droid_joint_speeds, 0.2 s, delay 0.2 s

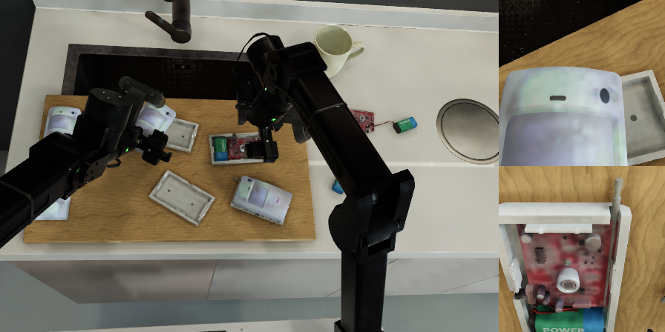R joints 18 124 118 -79 -13 105, 401 -116 77, -2 26 -97, -100 -9 0, 74. L joints -29 98 70 -17 1 1, 411 72 90, 60 -36 -71, -51 -86 0, 59. Camera -5 -6 862, 40 -14 -91, -5 -99 12

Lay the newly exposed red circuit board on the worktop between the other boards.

[-0.02, -0.03, -0.15, 0.12, 0.01, -0.02, 0.73, -0.05, -0.02, -0.10, 0.05, -0.50, -0.52, 0.50]
